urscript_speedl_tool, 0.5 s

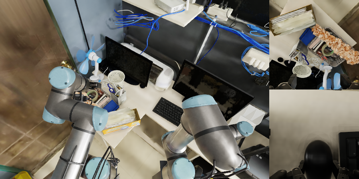R 610 1057 300, 6 100 7, -79 0 61, 58. L -230 662 468, 2 87 49, -100 1 1, 88. Camera 1086, 2 82 57, 100 -2 0

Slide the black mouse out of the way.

speedl(in_tool([0.027, -0.012, -0.004, 0.00, 0.00, 0.00]), a=5) # right
rq_move(202) # right
speedl(in_tool([0.000, 0.000, 0.000, 0.00, 0.00, 0.00]), a=5) # left
rq_move(0) # left
